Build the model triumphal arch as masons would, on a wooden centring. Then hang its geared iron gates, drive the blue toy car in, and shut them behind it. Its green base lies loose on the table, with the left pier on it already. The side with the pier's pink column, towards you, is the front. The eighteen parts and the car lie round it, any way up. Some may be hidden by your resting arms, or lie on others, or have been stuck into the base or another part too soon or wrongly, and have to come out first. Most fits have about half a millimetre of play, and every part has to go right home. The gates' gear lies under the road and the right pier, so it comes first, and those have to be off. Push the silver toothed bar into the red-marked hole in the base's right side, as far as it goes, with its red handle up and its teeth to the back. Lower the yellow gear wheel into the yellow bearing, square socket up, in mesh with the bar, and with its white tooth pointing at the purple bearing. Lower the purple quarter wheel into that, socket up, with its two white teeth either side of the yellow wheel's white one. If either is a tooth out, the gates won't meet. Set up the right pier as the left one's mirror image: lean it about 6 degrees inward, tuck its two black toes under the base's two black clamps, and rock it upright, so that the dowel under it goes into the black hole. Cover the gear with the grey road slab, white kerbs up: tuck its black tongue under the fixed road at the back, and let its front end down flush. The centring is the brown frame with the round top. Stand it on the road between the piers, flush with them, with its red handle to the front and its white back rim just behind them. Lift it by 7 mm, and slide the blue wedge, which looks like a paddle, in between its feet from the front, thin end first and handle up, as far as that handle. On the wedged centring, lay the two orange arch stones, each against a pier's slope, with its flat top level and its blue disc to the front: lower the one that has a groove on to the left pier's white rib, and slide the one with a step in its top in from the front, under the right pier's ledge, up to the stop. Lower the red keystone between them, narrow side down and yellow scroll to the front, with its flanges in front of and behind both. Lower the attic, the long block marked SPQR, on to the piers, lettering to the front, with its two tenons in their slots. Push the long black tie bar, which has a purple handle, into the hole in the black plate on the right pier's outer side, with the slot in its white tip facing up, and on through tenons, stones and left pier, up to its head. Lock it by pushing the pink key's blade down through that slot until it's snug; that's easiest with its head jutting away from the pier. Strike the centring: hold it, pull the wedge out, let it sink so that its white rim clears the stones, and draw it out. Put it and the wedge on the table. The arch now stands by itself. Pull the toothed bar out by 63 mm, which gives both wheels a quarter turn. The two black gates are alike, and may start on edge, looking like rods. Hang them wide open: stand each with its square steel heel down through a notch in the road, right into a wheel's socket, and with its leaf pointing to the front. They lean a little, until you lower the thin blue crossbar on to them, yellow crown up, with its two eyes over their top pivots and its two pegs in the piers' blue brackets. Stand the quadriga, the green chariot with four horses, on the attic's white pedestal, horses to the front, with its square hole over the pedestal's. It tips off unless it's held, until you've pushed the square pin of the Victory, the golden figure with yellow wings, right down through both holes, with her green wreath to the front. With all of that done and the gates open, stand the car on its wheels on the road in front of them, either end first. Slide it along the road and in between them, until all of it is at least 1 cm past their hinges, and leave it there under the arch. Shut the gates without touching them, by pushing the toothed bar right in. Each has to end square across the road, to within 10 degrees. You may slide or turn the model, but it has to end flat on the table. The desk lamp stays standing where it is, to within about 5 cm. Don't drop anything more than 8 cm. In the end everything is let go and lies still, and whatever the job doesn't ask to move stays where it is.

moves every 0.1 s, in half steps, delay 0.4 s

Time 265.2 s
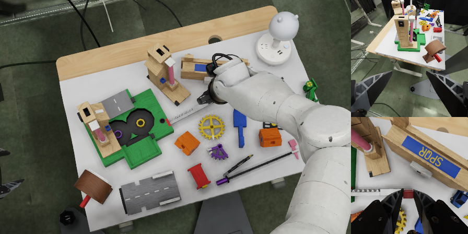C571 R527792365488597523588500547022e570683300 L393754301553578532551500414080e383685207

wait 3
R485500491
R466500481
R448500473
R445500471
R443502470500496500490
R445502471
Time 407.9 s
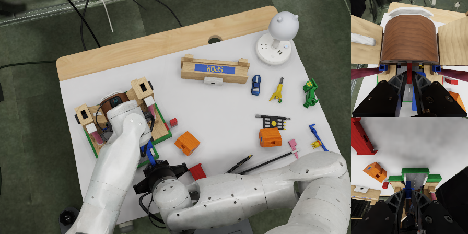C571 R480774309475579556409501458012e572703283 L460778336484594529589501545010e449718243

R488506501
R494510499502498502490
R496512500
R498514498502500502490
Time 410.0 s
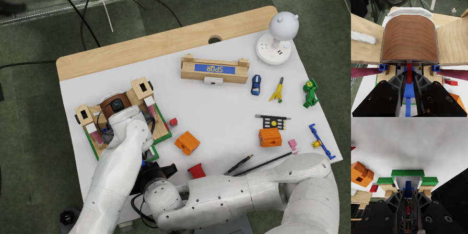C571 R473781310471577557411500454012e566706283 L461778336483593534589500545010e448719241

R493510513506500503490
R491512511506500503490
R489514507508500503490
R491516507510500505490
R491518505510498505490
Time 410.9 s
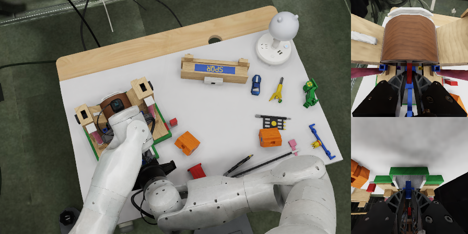C571 R472784315468570564411501455012e564708282 L460778336483592534589500545010e447719241

R491516511510500505490
R488508517506500503490
R488504519
R488500523
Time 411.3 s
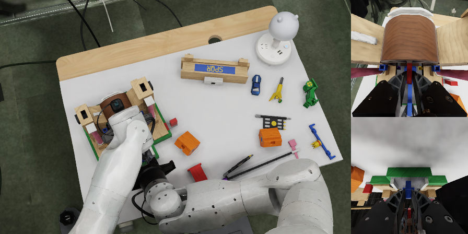C571 R471787317466564569411501455012e562710280 L460778336483592534589500545010e447719241

R488498523
R488498525
R486498525
R491498515
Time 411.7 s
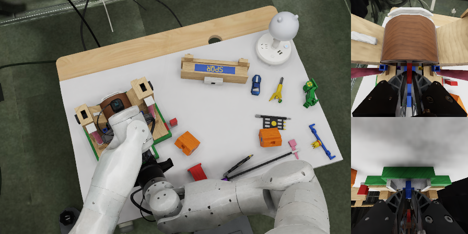C571 R468789321464561571411501454012e560711280 L460778336483592534589500545010e447719241

R493500513
R493500515
R491498515
R495498510
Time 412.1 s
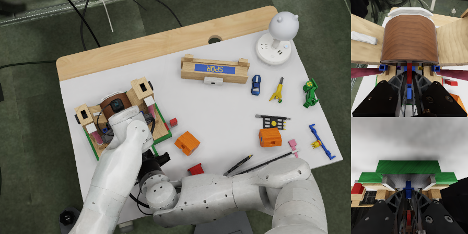C571 R467789324464561571411501454012e558711281 L460778336483592534589500545010e447719241

R495500510
R493500511
R493498511
R493500511
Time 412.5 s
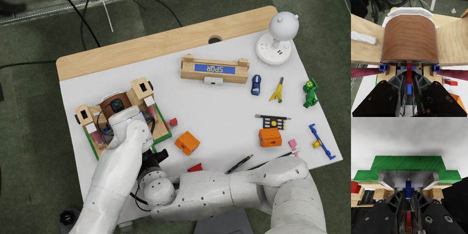C571 R465789327464561571411501454012e557711282 L460778336483592534589500545010e447719241

R495500508
R498498504
hold
hold
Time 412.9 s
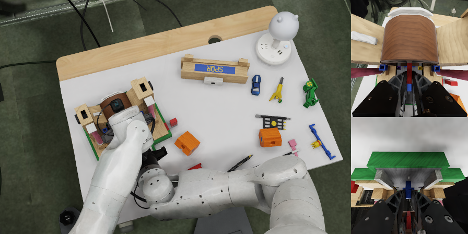C571 R464789328464561571411501454012e556710282 L460778336483592534589500545010e447719241

hold
R498500502500500500514 L500500500500500500514
R498500502500500500513 L500500500500500500513
R498500502500500500510 L500500500500500500510
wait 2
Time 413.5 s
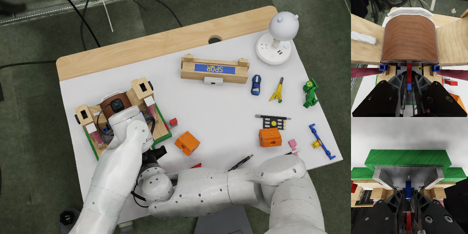C571 R464789329464561571411501455012e555710282 L460778336483592534589500545011e447719241

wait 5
R507490489 L504486496
R512480477 L507472491
R525468464500494500500 L506450476502504498500
R536464455498488498500 L503438464502508498500
R542478478499480494508 L482456454504518498500
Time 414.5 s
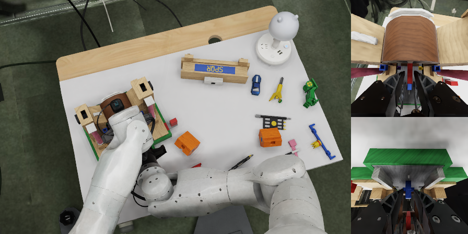C571 R464788329464561571411500455023e557710283 L460777335482592534589501545021e448720240

R538492504501474492508 L463480448506526497500
R533496515503480494505 L460494454504520498500
R531496515503478494507 L462492456504522498500e404496453
R529498511501472494506 L460490452506528499500e376484448
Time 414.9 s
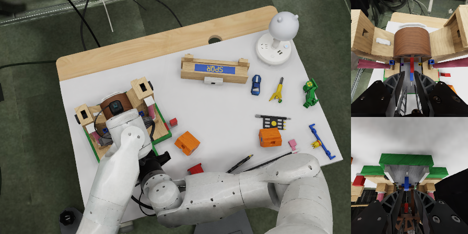C571 R467783321459562567414500448025e563707283 L461768330485592536592500540021e447721235

R529496515501480494500 L455492462506522503500
R529496517503478494507 L464492460504524500500
R527496511501470494507 L456490454506530499500
R531498515503480494500 L457492464504520500500e393448468
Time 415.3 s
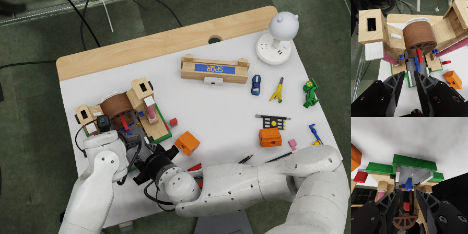C571 R472782321450564558426503433035e571701286 L453765321494591541597496523021e433722224

R530496519503480494506 L457494464504522500500e386428473
R529498509501470494505 L453488463508534501500
R528496519503480494500 L456492472504522502500
R530498521503480492506 L458494472502522500500
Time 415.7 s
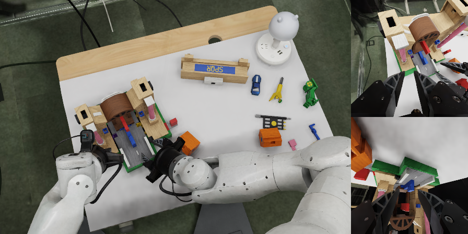C571 R476782323442566548439505421042e577694288 L445764313502589545600495505021e413716214

R529498511501468492506 L451490467506530499500e414386476
R538498520501466492510 L427490465508534503500e416368476
R538496524503466492507 L431490469506538503500
R536496522503466492509 L428490477506536501500
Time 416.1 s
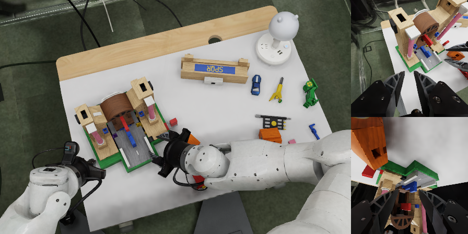C571 R480782324437568537454507411048e581688290 L438762307512587547599494487021e394701208

R536494522503466492506e505482507 L425490483506534501500
R534494521503464492508e501486506 L423492489506534501500
R536498520501466492505 L424492493506534501500
R535498517501466492500 L422490499508532501500
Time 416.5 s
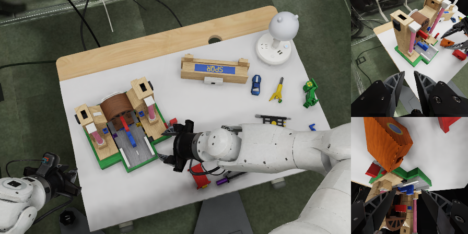C571 R487782325433572517483507402061e583682292 L425759300528584547590493458021e380678203

R529496515501464494500 L421488505508532499500
R529496517501464494500 L421490509506534499500
R529498517501464492500 L422490513508534499500
R527498515501464492500 L424488519508532499500
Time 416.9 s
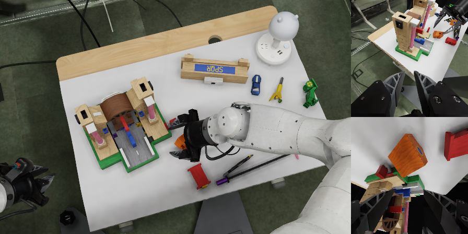C571 R493782327434575501506507400068e582679294 L413758298539582542578495437021e378669202

R523498512503466494500 L430488517508528499500
R515500509502478496500 L452488518508518499500
R517500508501476494500 L477494512504506500500
R526500506499466494500 L495496508
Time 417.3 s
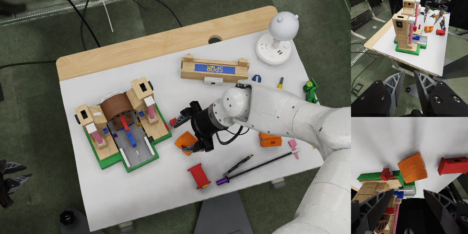C571 R500781329441579482536505407068e577678298 L397756298552579532555497417021e378672206

R525500514501464494500 L502498504
R523502512501466492500
R512502505501478494500
R500508500500488498500
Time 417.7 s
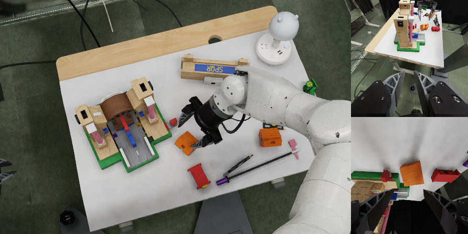C571 R504781330447580472552504414068e572677301 L391754300555578530549500413021e378676210

R501514494500490498500
R501516492500492498500
R499514490500494500500
R503516490498494498500
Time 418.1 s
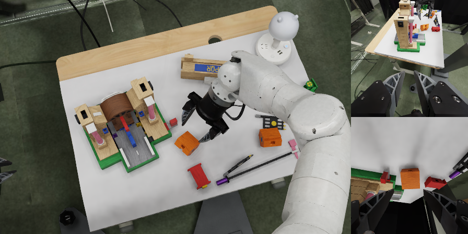C571 R508781332457582463567502426068e565678304 L391754300555578530549500413021e378676210

R503516492498494498500
R499514492500494498500
R499508494
R500504496
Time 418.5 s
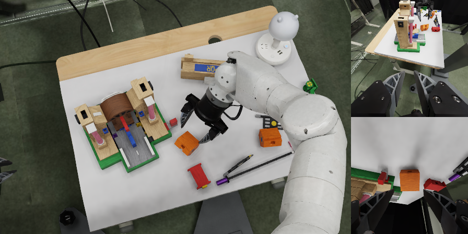C571 R508783331460583461571501429068e562680304 L391754300555578531549500413021e378676210

hold
hold
hold
hold
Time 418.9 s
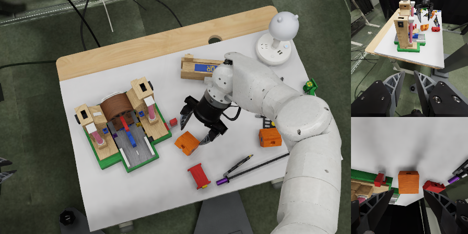C571 R508785330461583460573500431068e560681304 L391754301555578531549500413021e378676210

R495516491
R489528485
R489522485
R491518489
R491518493
R491518489
R493516489
